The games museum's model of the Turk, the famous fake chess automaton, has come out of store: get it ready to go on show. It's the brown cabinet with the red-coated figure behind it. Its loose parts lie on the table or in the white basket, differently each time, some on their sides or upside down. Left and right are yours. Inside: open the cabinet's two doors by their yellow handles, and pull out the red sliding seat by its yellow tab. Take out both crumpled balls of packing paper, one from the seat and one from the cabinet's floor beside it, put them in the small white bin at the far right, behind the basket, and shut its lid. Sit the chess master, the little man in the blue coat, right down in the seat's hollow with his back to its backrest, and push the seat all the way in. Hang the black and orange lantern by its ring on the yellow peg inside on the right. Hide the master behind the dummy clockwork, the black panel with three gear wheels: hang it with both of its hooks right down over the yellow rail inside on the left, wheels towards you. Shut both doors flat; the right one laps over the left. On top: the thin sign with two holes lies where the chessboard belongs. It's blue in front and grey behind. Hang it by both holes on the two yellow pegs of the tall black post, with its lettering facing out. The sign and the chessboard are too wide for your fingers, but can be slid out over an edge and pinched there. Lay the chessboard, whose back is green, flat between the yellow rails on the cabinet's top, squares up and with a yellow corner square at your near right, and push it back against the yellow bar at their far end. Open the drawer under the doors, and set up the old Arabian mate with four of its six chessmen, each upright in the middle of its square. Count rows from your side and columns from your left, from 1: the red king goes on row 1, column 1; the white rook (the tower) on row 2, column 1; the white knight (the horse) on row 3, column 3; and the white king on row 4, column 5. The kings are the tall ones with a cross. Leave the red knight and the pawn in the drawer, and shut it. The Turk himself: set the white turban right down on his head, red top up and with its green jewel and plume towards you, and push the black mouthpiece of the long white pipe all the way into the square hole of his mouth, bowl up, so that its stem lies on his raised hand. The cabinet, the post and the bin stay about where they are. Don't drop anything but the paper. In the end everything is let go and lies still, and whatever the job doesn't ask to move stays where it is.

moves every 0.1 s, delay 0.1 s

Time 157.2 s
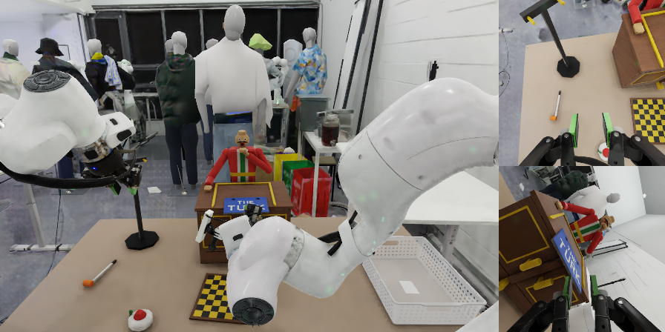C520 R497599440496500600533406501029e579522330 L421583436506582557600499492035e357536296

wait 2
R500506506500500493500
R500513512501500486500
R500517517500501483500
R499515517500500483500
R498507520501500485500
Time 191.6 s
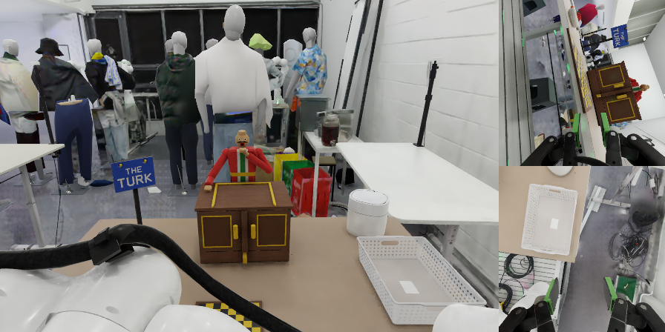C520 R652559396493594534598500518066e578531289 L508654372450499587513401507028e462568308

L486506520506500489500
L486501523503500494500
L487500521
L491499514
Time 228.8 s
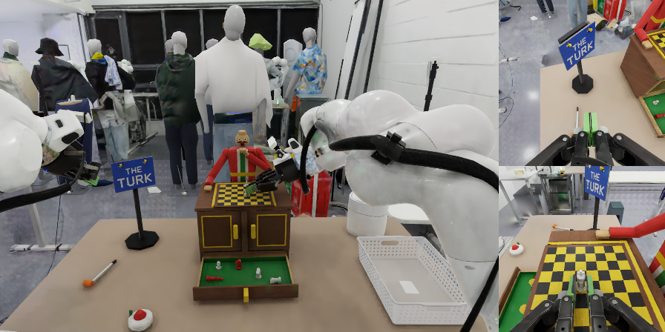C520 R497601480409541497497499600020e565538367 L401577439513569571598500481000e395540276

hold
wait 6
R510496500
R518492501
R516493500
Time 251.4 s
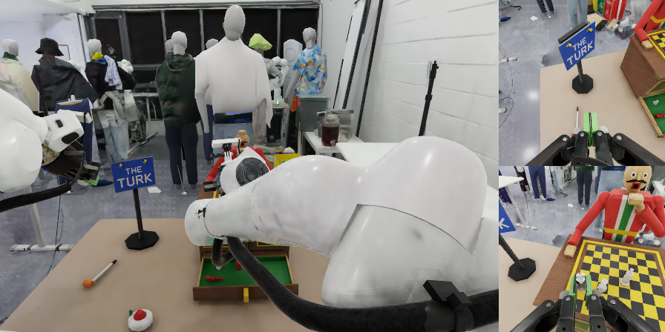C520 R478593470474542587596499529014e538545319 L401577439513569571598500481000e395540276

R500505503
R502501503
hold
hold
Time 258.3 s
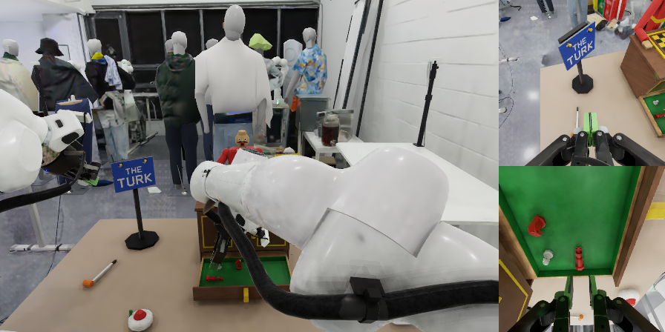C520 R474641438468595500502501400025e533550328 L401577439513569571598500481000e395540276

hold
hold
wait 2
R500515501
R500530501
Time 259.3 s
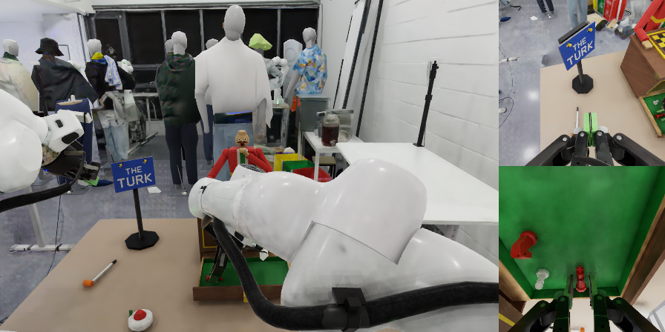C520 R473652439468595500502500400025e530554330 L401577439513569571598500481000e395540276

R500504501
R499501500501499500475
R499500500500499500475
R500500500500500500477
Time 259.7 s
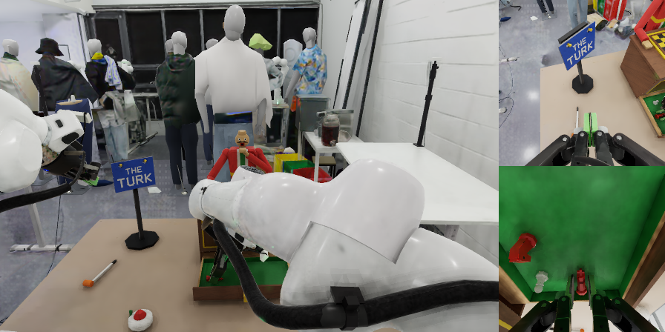C520 R473653439468595500503501400018e530555330 L401577439513569571598500481000e395540276

R500501500500500500486
R500501500500500500490
R500501500500500500490
R500501500500500500490
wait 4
R500493500
R500485499
R500469498
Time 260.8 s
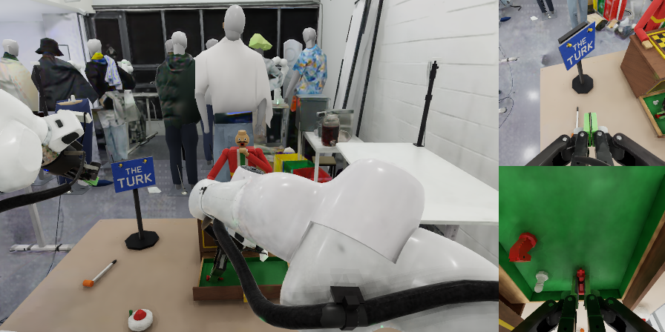C520 R473652439468595500502501400010e530554330 L401577439513569571598500481000e395540276

R501459497
R502472497
R502492498
R502503500
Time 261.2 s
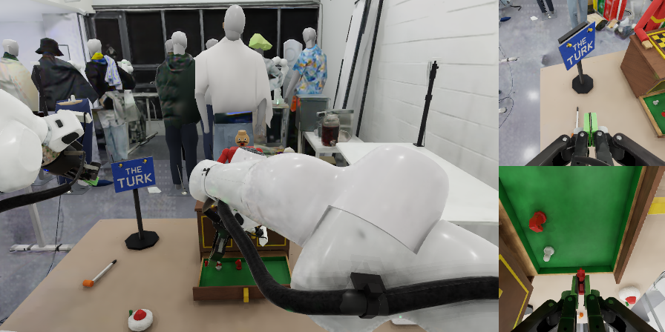C520 R473640438467594500503501400010e533550329 L401577439513569571598500481000e395540276

hold
R500496501
R501497500
R500498499
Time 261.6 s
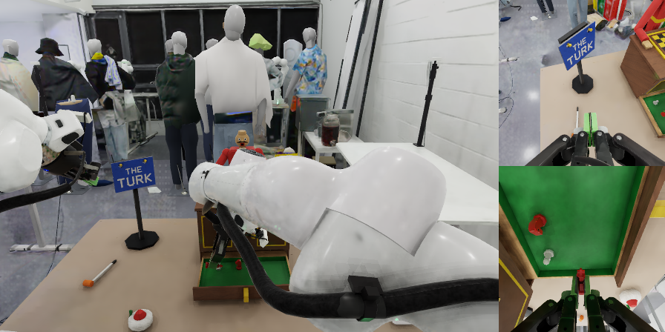C520 R473641438468595500502501400010e533550328 L401577439513569571598500481000e395540276

hold
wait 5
R494477496508496497490
R488454493515491494490
R485443493521489491490
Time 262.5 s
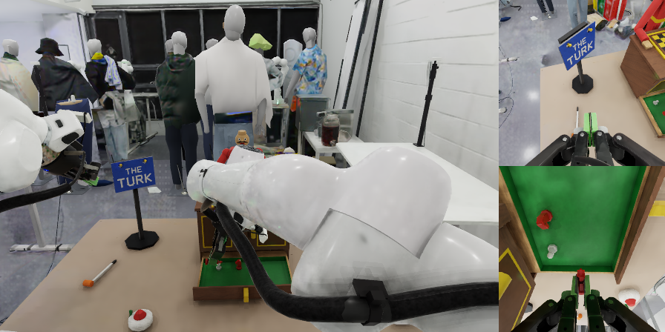C520 R472635438470595505507508401010e534550326 L401577439513569571598500481000e395540276

R493452501522488489490
R502464516524488488490
R503469520523487488490
R507474523523486487490
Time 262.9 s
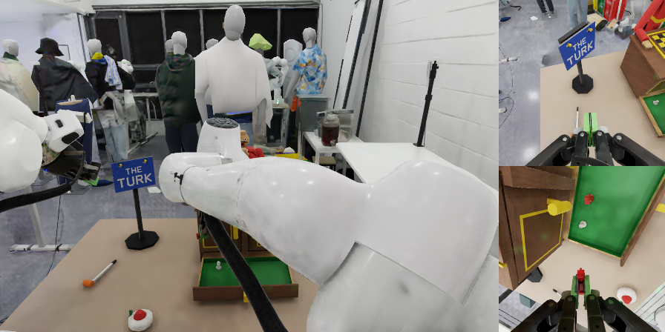C520 R469614440482593533529537412010e534550312 L401577439513569571598500481000e395540276

R509477524523486486490
R510477522522486485490
R510478519522485483490
R511478516520485481490
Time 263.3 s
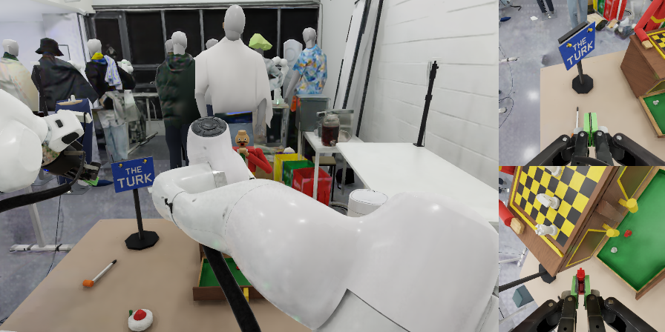C520 R472604450491580559557553437010e532556306 L401577439513569571598500481000e395540276

R513478515520484479490
R513479514519484478490
R512480513519485477490
R510484514518485476490
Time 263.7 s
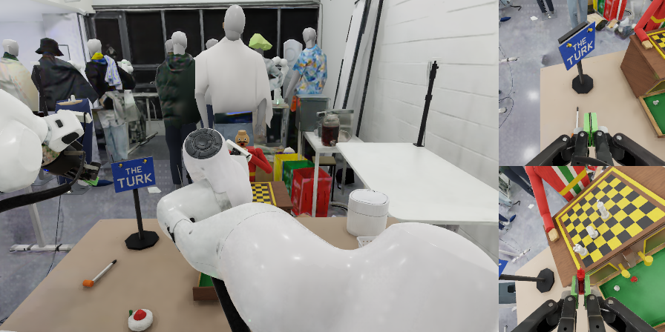C520 R476594456497562578584544469010e530562301 L401577439513569571598500481000e395540276

R507485515518485476490
R503491519517486474490
R500495522517487473490
R497509515511492483490
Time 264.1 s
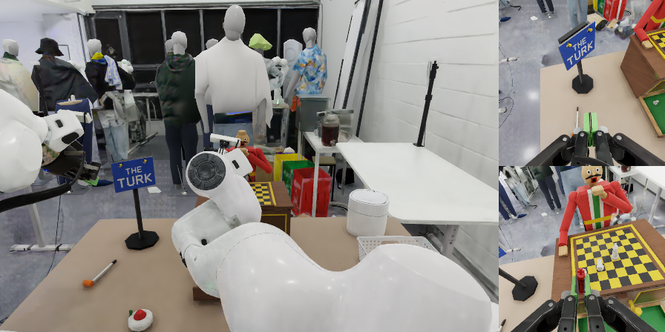C520 R478588464498539592600507499010e527567300 L401577439513569571598500481000e395540276

R499519508505497494490
R500517501501499498490
R499512501501499498490
R500506502
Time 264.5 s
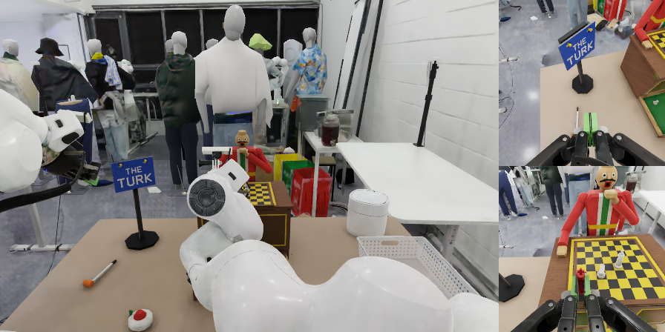C520 R478594465497535594600501502010e525571302 L401577439513569571598500481000e395540276

R500502502
hold
hold
hold
R500506500502500500490
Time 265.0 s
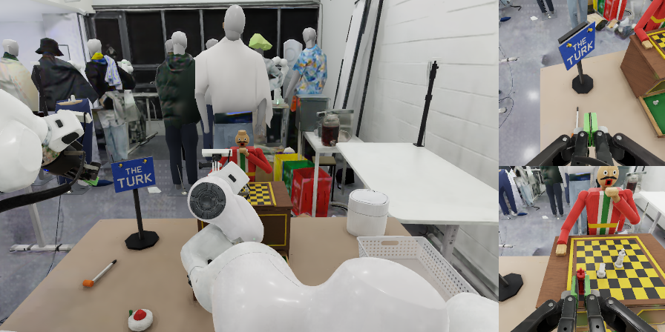C520 R478595466497535594600500503010e524573303 L401577439513569571598500481000e395540276

R500512501
R500513500502500500490
R500509501
R500505500
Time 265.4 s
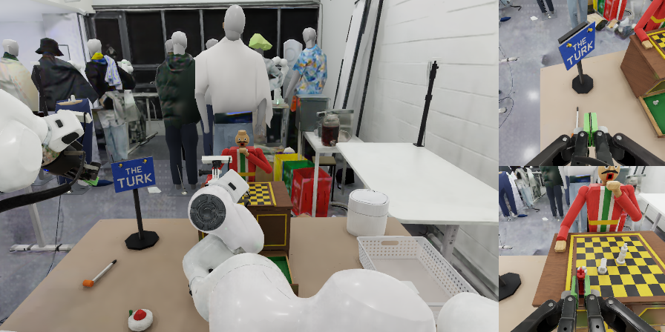C520 R478599466497532595600500503010e523575303 L401577439513569571598500481000e395540276

R501506500
R501503500
hold
R500500499501500500514
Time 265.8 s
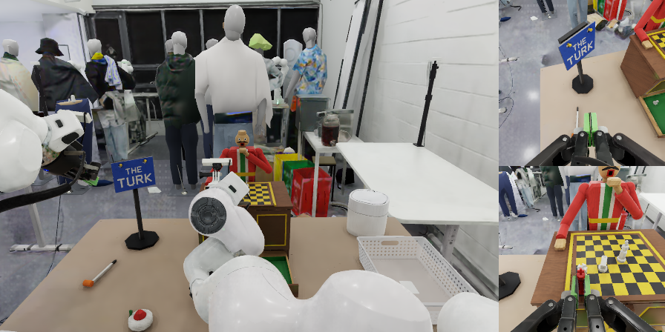C520 R478600466497533595600500503010e523576303 L401577439513569571598500481000e395540276

R500500499501500500511
R500500499500500500511
R500500500
R500500500
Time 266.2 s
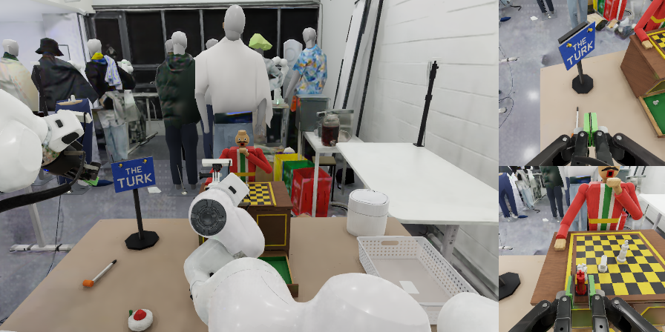C520 R478600466497532595600500503021e523576303 L401577439513569571598500481000e395540276

hold
hold
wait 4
R500497490
R501494482
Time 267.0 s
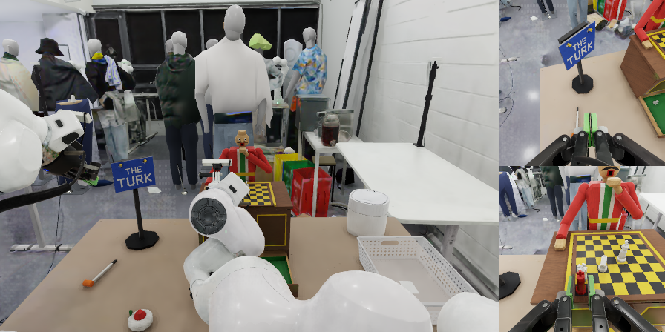C520 R478600466497532595600500503021e523576302 L401577439513569571598500481000e395540276

R502494482
R503495486
R502495491
R502495490
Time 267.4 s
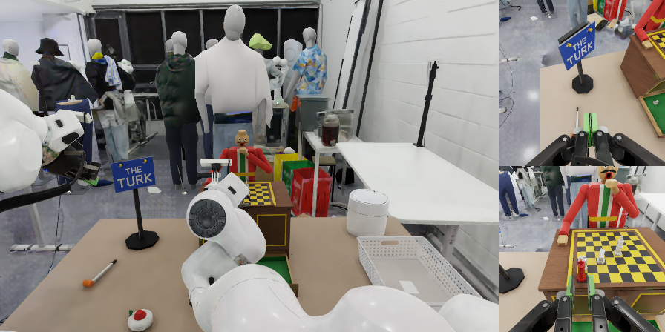C520 R478598459497532595600499503021e525576296 L401577439513569571598500481000e395540276

R501497488
R502497491
R502497494
R502497494
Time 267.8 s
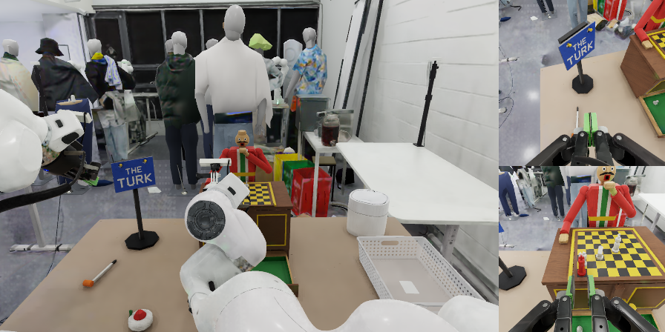C520 R478597455497533595600499503021e527576293 L401577439513569571598500481000e395540276

R502497493
R501497493
R501498496
hold
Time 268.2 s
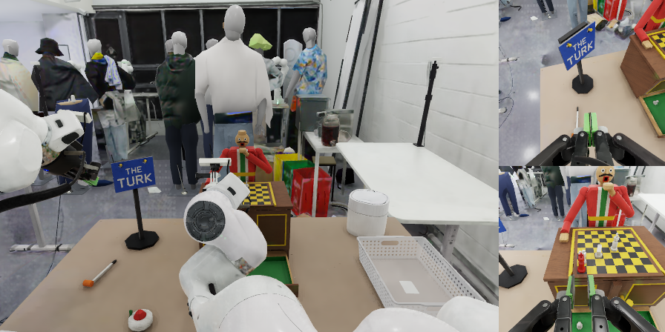C520 R478596453497533595600499504021e528576291 L401577439513569571598500481000e395540276

hold
hold
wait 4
R501509488496498504500
R501519476491497507500
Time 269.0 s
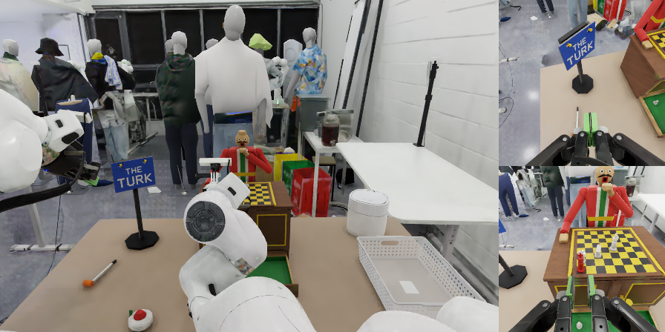C520 R478596453497533594600501503021e529576290 L401577439513569571598500481000e395540276

R500519473491496506500
R505516475493498502486
R510518478495500500486
R511523473493500500489
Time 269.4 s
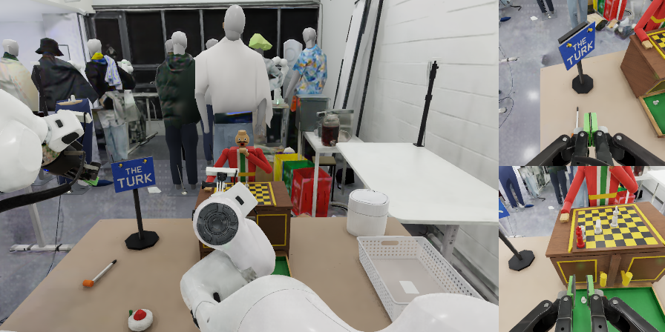C520 R480604443492543590600507505014e535568285 L401577439513569571598500481000e395540276

R506515478495499500500
R507515481496500499494
R510518481495500498494
R511524473494500498495
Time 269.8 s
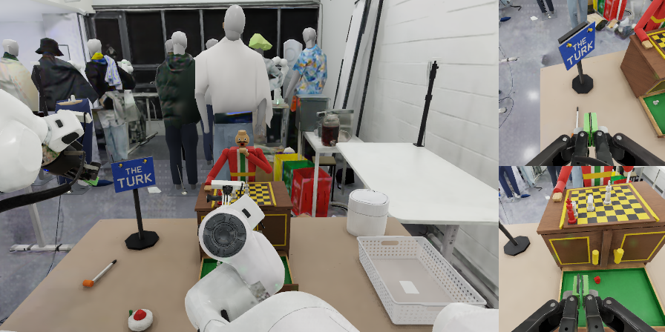C520 R483611434493549587600507505003e540567279 L401577439513569571598500481000e395540276

R507516478496500499500
R508516481497500499500
R510520482496500498500
R512526475495499498499
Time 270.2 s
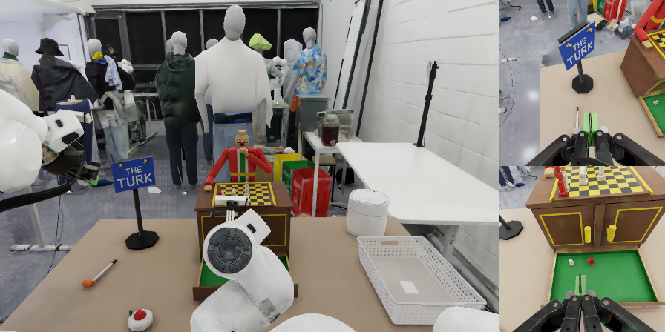C520 R488620425494555583600504504001e546567273 L401577439513569571598500481000e395540276

R507518480496499499499
R507518483496500499499
R509523483495500498499
R510528477494499498499
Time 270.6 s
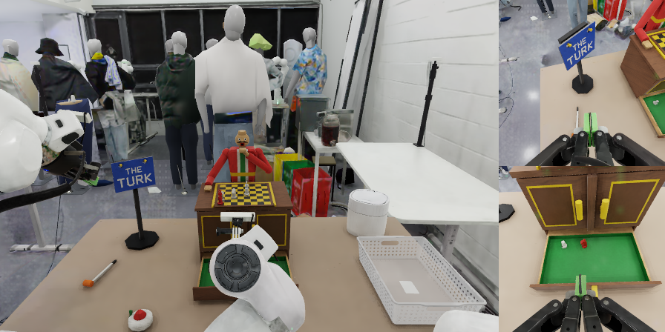C520 R491629417496560580600502504001e550567269 L401577439513569571598500481000e395540276

R507518482496499499499
R507520486496500499499
R508527487494501499499
R510532484493501499499e505487505
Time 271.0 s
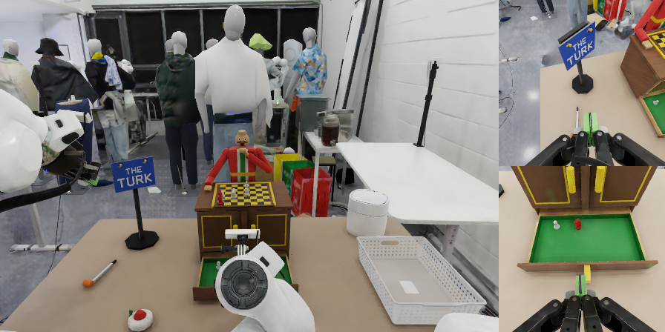C520 R494637411497565576600501504001e553565267 L401577439513569571598500481000e395540276

R505528495496500500499
R501526507
R499518516
R497508515
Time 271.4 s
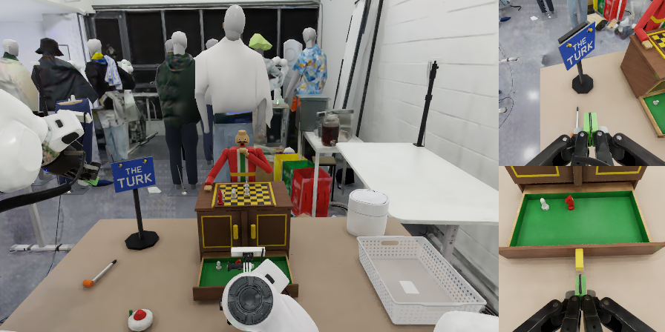C520 R497648410498568573600500503001e551562271 L401577439513569571598500481000e395540276

R496501513
R498501516
R498501526
R497501531
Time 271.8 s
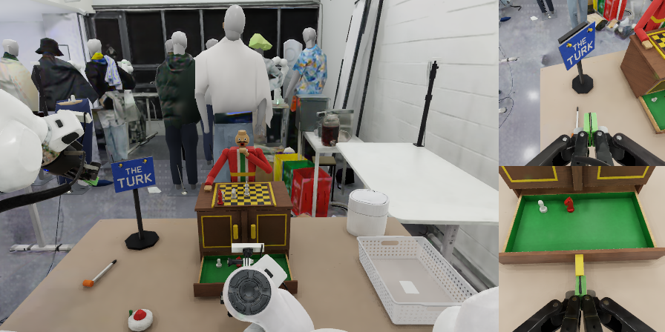C520 R497648418498568573600500503001e544560280 L401577439513569571598500481000e395540276

R496501532
R496501530
R497501529
R497501529
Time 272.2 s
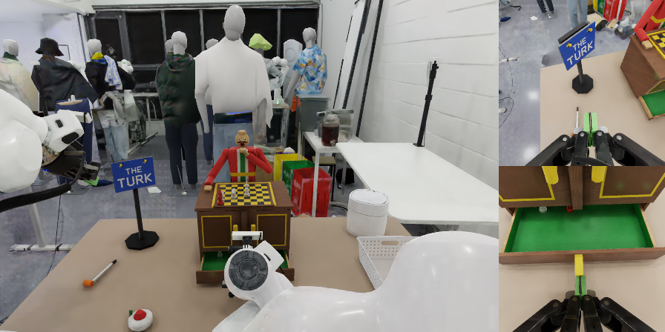C520 R497648431498568573600500503001e537557293 L401577439513569571598500481000e395540276

R497501531
R496501531
R496501529
R496501527
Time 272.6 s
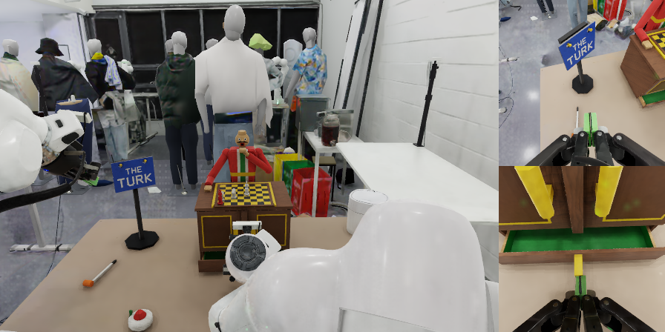C520 R497649443498568573600500503001e533556303 L401577439513569571598500481000e395540276

R496500518
R496500512
R497500505
R497500506
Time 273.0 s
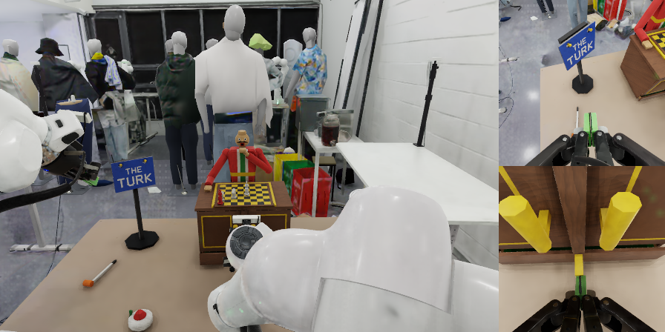C520 R496649450498568573600500503001e531556311 L401577439513569571598500481000e395540276

R498500508
R498500508
R498500504
R498499501
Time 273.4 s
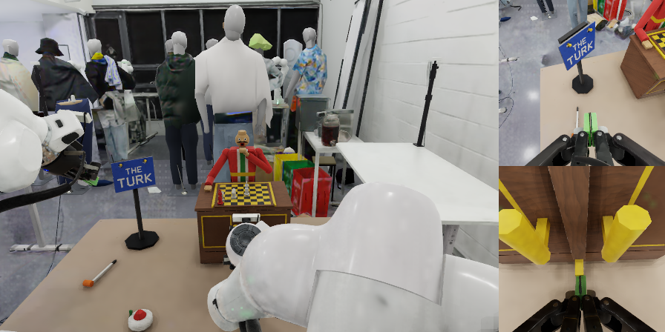C520 R496649452498569573600500503001e530556313 L401577439513569571598500481000e395540276

R498491490
R499484478
R499480466
R500482465
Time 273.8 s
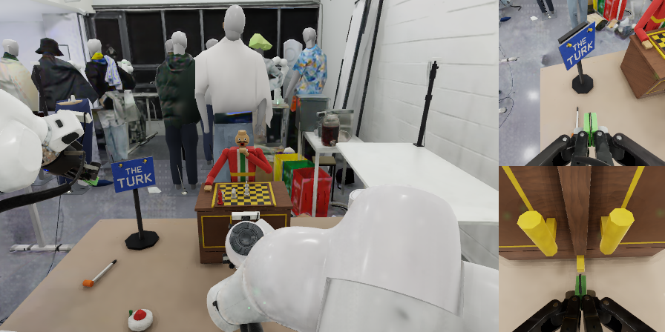C520 R496645447497568573600500504001e532555308 L401577439513569571598500481000e395540276

R502489483
R502496496
R501501503
R498501501
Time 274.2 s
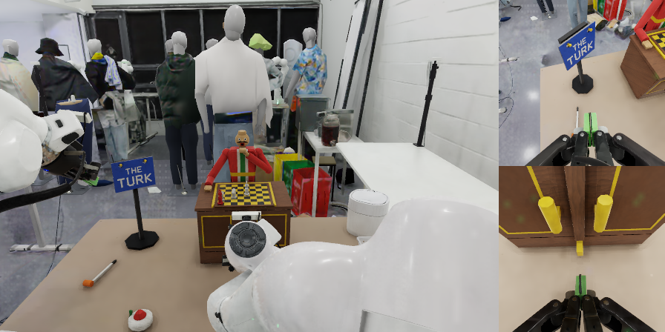C520 R496641441498568573600501503001e536554299 L401577439513569571598500481000e395540276

R497501499
hold
hold
hold
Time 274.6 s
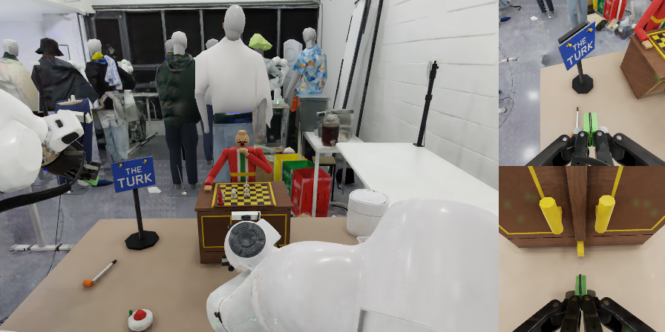C520 R496641441497568573600500503001e536554299 L401577439513569571598500481000e394540276

hold
L504514494499513502500
L509527489499526504500
L511534487499532502516
L511531488500530502516
L509530488499529502536
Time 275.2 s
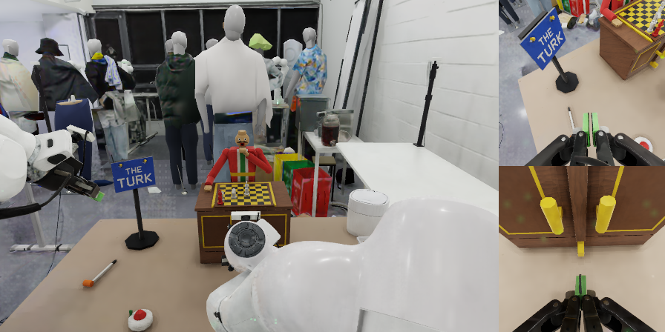C520 R496641441497568573600500503001e536554299 L405588435534571561585505448008e380540277

L508531488499530502528
L508530489499530502540
L508529490500530502533
L508529490500529502538e469494531
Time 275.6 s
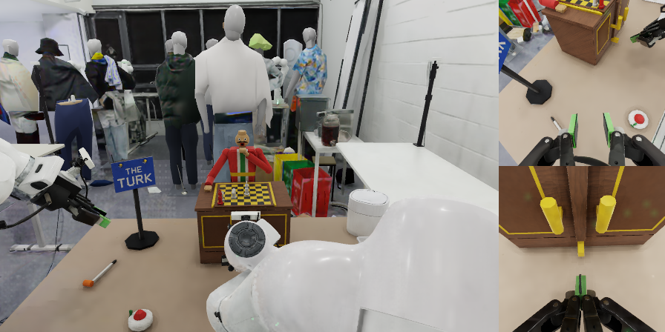C520 R496641441497568573600500504001e536554299 L409601429554574541554507416041e365539284

L508530489499529501530
L508529489498529500526
L506529490498529500518
L505529491499529500510
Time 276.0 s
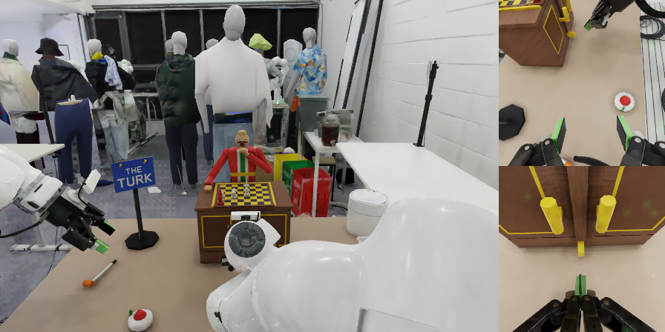C520 R496641441497568573600501504001e536554299 L413614423565575513513506401075e355536299

L507529491498529500500
L506528491498528499500
L506528491498528499500
L506528491497528498500
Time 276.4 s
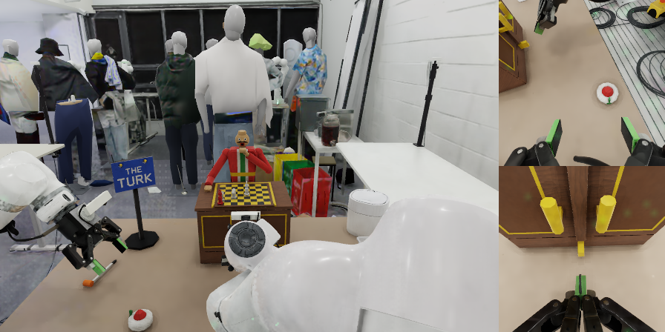C520 R496641441497568573600501504001e536554299 L416627418565574483470504405081e355530320

L506529491496528498500
L510527491497520499500
L514526489498512499500
L511520489499506498500
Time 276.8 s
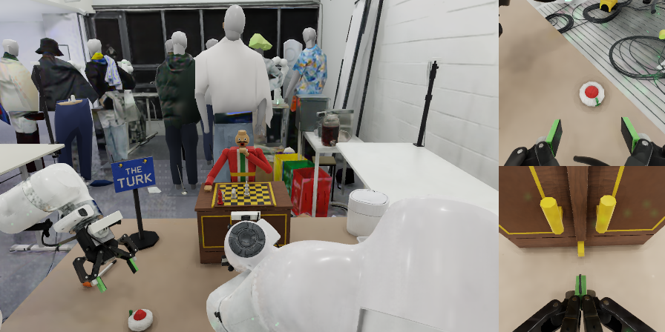C520 R496641441497568573600501504001e536554299 L421639413555572458439501421081e365526340

L506516493499504499500
L503507499
L502502501
L499499502
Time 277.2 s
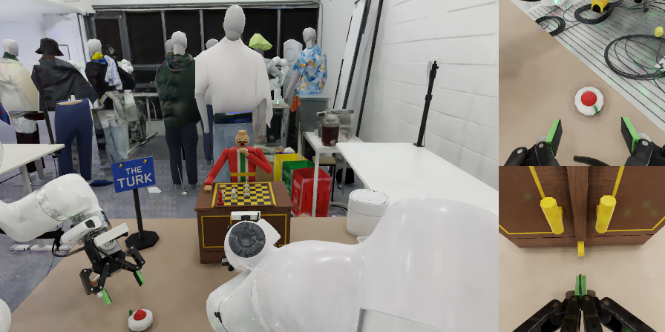C520 R496641441497568573600501504001e536554299 L423644410554571454435500424081e369526344

hold
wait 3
L508510493500502499500
L516521486499503499500
L518524487499502500500
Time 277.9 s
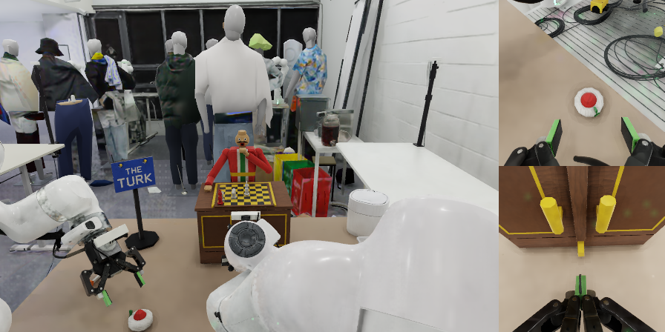C520 R496641441497568573600501503001e536554299 L425646408554570453434501425081e370526345

L514518492
L510513493
L507513493
L507511495
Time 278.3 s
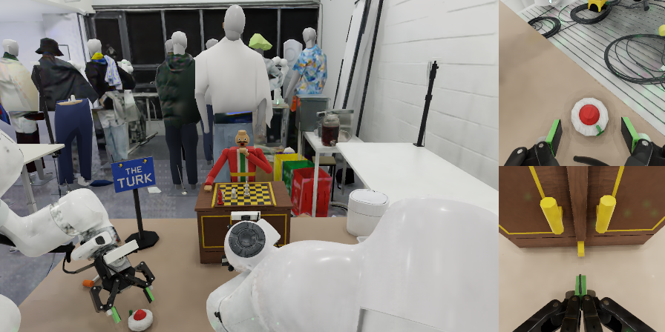C520 R496641441497568573600501504001e536554299 L431653403553569451433500426081e374525349

L504504499
hold
L500500501500500500460
L500500501500500500460
